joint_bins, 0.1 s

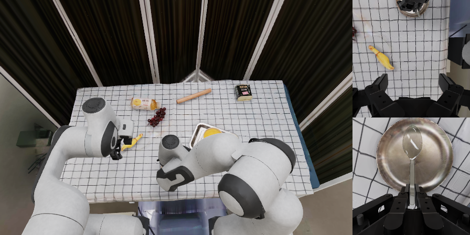R joints 0 12 42 -152 -3 163 65, 295 68 50, -5 12 -99, -91 -42 0, 8. L joints -1 -40 1 -155 0 112 45, 323 246 287, -4 -1 -100, -100 1 4, 85. Camera 3 -6 1152, 47 2 -88, 0 -100 -2

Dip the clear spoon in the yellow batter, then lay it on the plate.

127 128 129 128 128 128 128 0 128 128 128 128 128 128 128 255
